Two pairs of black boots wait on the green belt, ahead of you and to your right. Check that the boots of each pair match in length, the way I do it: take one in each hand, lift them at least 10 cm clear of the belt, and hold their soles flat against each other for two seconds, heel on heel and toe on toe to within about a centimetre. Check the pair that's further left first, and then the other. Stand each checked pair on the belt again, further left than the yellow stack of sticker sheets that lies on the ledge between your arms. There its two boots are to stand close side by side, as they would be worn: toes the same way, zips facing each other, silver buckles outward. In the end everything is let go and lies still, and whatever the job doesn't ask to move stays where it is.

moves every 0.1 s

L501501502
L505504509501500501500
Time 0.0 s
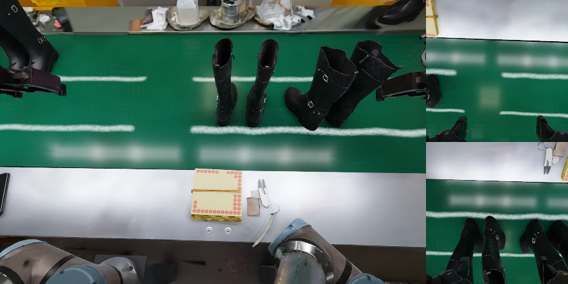C561 R592587323498587549400499499088 L412586325502587549400503499087

L510508518503501501500
L518514530505501502500
L526520541507502503500
L535527550509503503500
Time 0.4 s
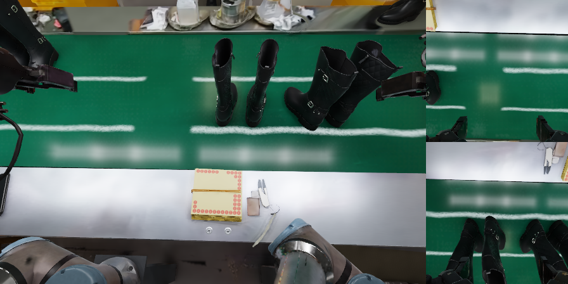C561 R592587323498587549400499499088 L416589331501585552400501501087

L544532556510503503500
L553538559512504503500
L561542559514504503500
L568546557515504502500
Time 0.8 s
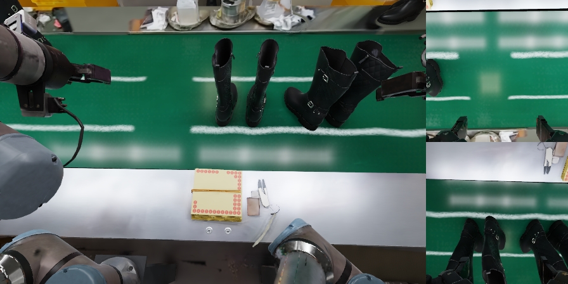C561 R592587323498587549400499499088 L428597345501580560400498504087

L573548551516504501500
L577550543517504500500
L578550534518504499500
L577549524518504498500
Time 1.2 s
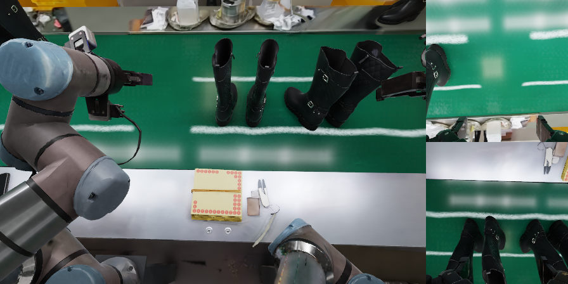C561 R592587323498587549400499499088 L446609357502571570400497507087

L574547514518503497500
L569544505517503495500
L562541497516503494500
L555537490515503494500
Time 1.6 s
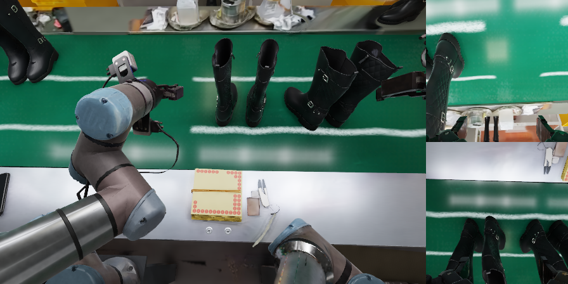C561 R592587323498587549400499499088 L463620360506560580400498509087

L547532486514503493500
L540528483513503493500
L532523482511502494500
L525518483509502494500
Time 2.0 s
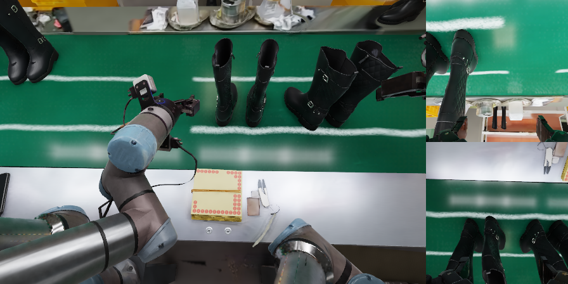C561 R592587323498587549400499499088 L473627357511550586401503512087

L518514485507501495500
L512509489505501496500
L508506493503501498500
L504503496
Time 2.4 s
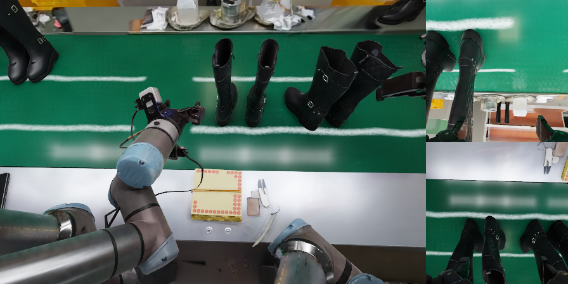C561 R592587323498587549400499499088 L477629354514546588401505513087

L502502498
hold
hold
hold
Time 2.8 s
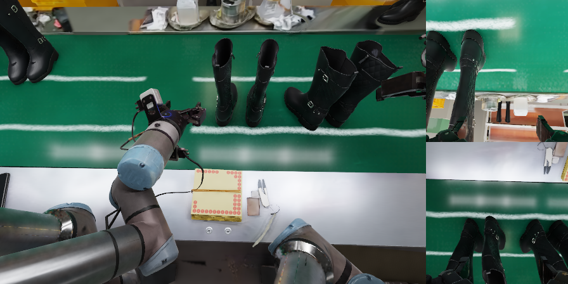C561 R592587323498587549400499499088 L477630353514545588401505513087

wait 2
L503500502
L512499508502500499500
L524500517505501499500
L538502527507502498500
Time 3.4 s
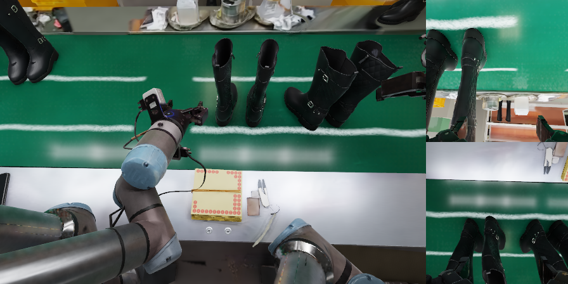C561 R592587323498587549400499499088 L480630355515544589401505514087

L549507536510502498500
L556516542512503498500
L558525545513503498500
L555536545514502498500
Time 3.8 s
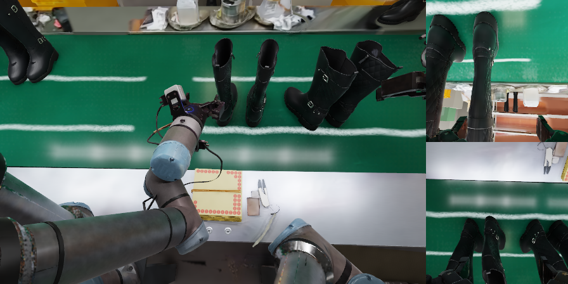C561 R592587323498587549400499499088 L492633365517535592402505517087

L548544541514502498500
L539548536513501498500
L529546528511501499500
L519538520509500499500
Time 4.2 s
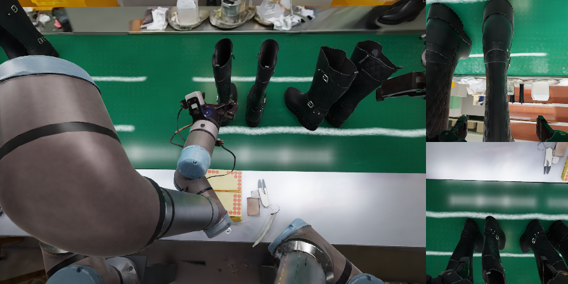C561 R592587323498587549400499499088 L503643374519525595402505518087

L511526513506500499500
L506515507503500499500
L503508504
L501503502
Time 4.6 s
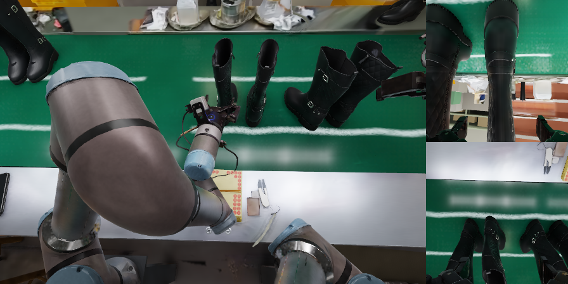C561 R592587323498587549400499499088 L505648376519521596402504519087

L500501502
L500501501
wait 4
L501500502
L501500505
L503501510500500500487
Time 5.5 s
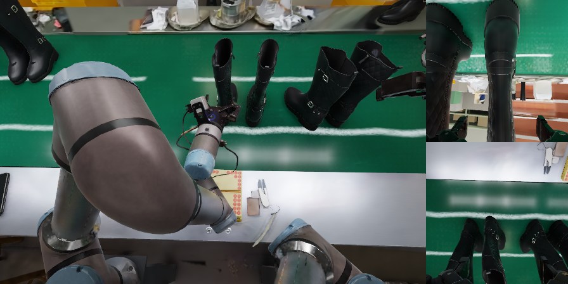C561 R592587323498587549400499499088 L505649377519521596402505519087

L504503515500499501487
L505504519500499501487
L505504521
L505505523500499501493
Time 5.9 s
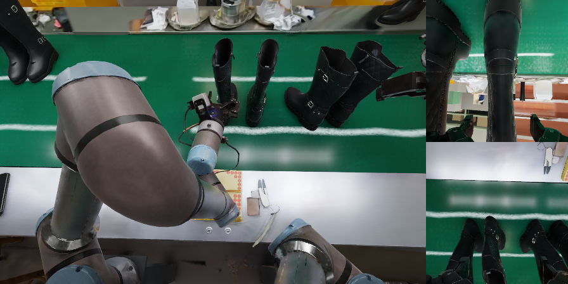C561 R592587323498587549400499499088 L506649380519521596402505518074

L505505523
L505505524
L505505523
L505505523
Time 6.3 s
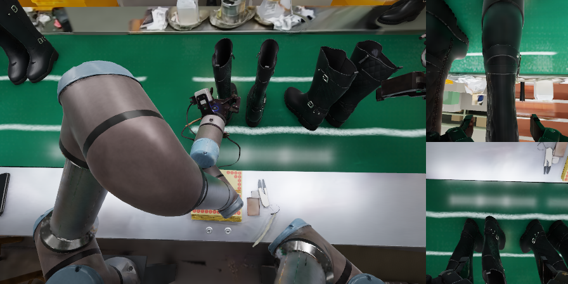C561 R592587323498587549400499499088 L507650386518521596402504518074

L505505523
L505505523
L505505521
L504504517500500500460
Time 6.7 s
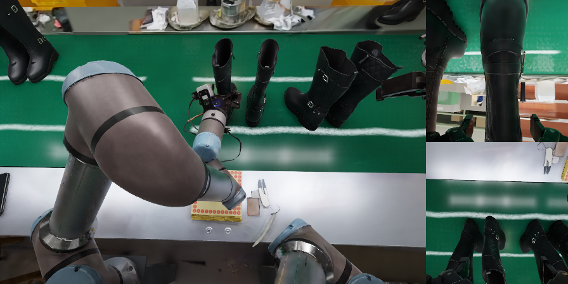C561 R592587323498587549400499499088 L508652392518521596402504517074

L503503513500500500460
L502503509500500500460
L501502505
L501502503500500500460
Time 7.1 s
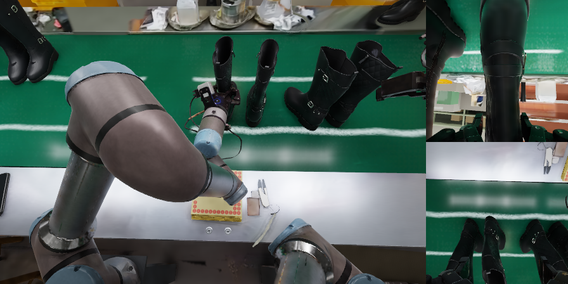C561 R592587323498587549400499499088 L508652394518521596402505517048

L500501502500500500460
L495495500500500500460
L489489497500500500460
L477477493500500501460
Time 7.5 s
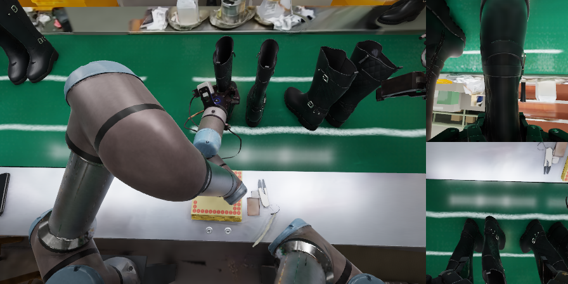C561 R592587323498587549400499499088 L508652394518521596402505518045

L467465489
L470466490
L476472492
L484482494
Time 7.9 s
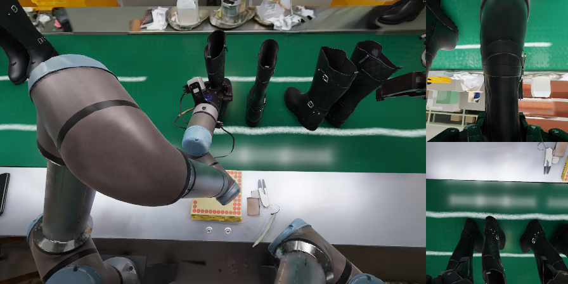C561 R592587323498587549400499499088 L501645392518521596402504517045

L491489497
L495494498
L498496499
L499497499
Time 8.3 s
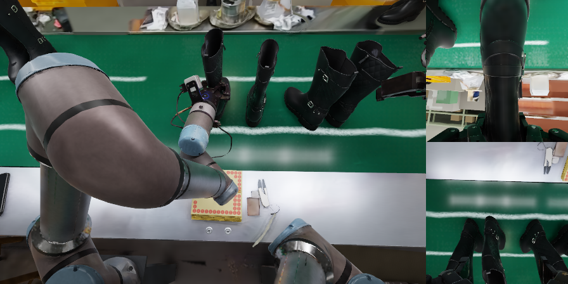C561 R592587323498587549400499499088 L499643392518521596402504517045

L499497499
L500498500
L500498500
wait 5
L499500500500500498490
L495499500499499495490
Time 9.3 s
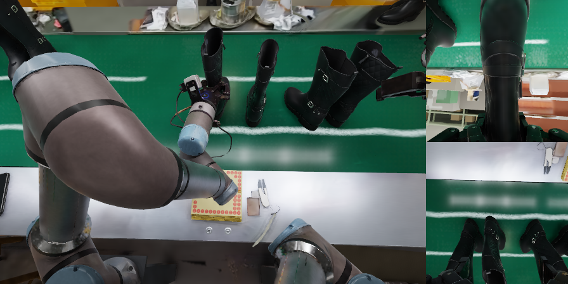C561 R592587323498587549400499499088 L499642392518521596402504517045

L489497499499498490490
L481495498498497484490
L472492497498496478490
L465490496497495472490
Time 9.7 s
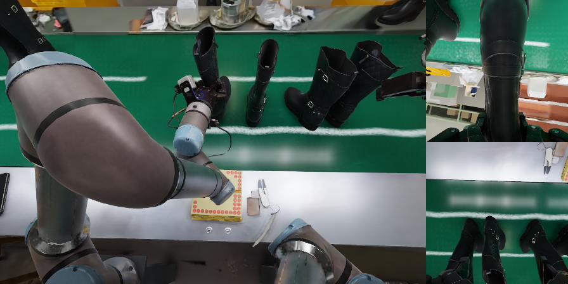C561 R592587323498587549400499499088 L495641391518520596402516515045

L458488494497494467490
L452486492496493462490
L448484490496493458490
L444483487496493454490
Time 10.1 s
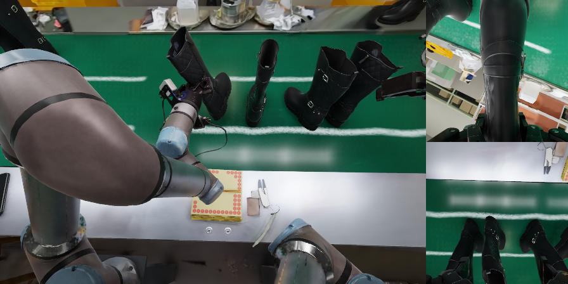C561 R592587323498587549400499499088 L484638389518517597411545509045

L442481485496493452490
L440480482496494451490
L440479480496494450490
L441479478496495451490
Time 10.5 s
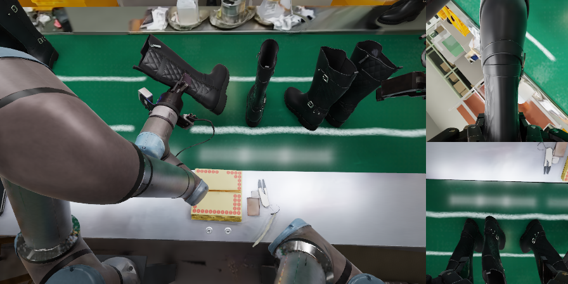C561 R592587323498587549400499499088 L470633385519512598436577503045

L444479476496495452490
L447480475496496454490
L451481475496497456490
L455483475497497460490
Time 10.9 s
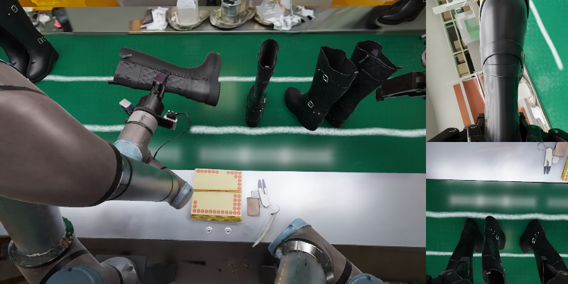C561 R592587323498587549400499499088 L457629380519507598470595499045

L460484477498498464490
L466486479498498469490
L473489483499499475490
L481492487499500482490
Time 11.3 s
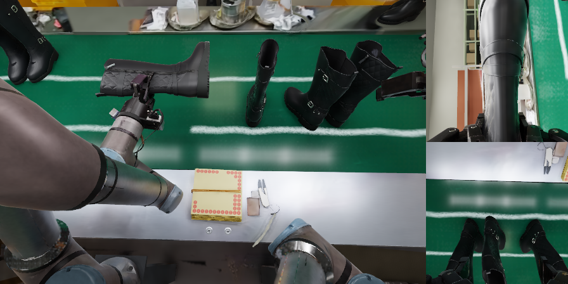C561 R592587323498587549400499499088 L450625375518504598495600497045

L488495492499500489490
L493497495500500494490
L496498497500500497490
L498499498
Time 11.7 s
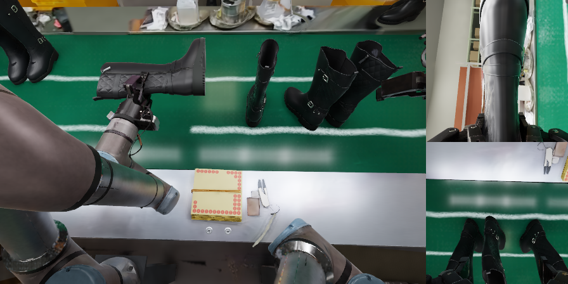C561 R592587323498587549400499499088 L447624373519502598504600497045

hold
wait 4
R500501501
R501504504
R502509510500501498500
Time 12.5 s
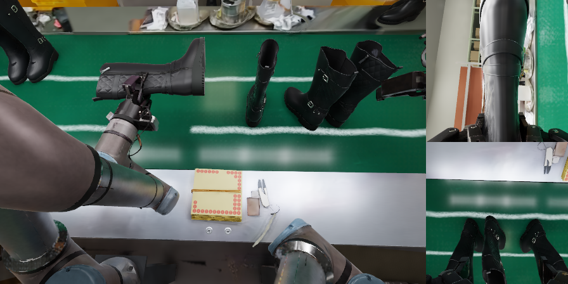C561 R592587323498587549400499499088 L447624373519502598504600497045

R503515517500501497500
R502522524500501496500
R501528531501502494500
R497533537502502494500
